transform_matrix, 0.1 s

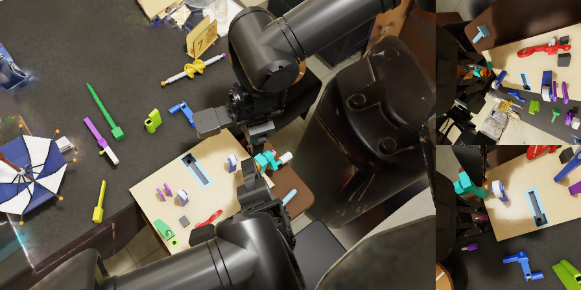R 383 -93 4, 2 -4 -100, 95 -30 4, 14. L 318 -42 70, 61 -45 -66, 74 1 67, 23. Camera 134 182 787, 35 -24 -91, -58 -82 0
right matrix: 0.297 0.954 0.024 0.383 0.954 -0.296 -0.040 -0.093 -0.031 0.035 -0.999 0.004; gripper: 0.014
left matrix: 0.293 0.739 0.606 0.318 0.894 0.012 -0.447 -0.042 -0.338 0.674 -0.657 0.070; gripper: 0.023

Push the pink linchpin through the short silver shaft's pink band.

right matrix: 0.298 0.954 0.029 0.383 0.954 -0.297 -0.039 -0.094 -0.028 0.039 -0.999 0.021; gripper: 0.000
left matrix: 0.294 0.739 0.606 0.318 0.894 0.012 -0.447 -0.042 -0.338 0.674 -0.657 0.070; gripper: 0.000
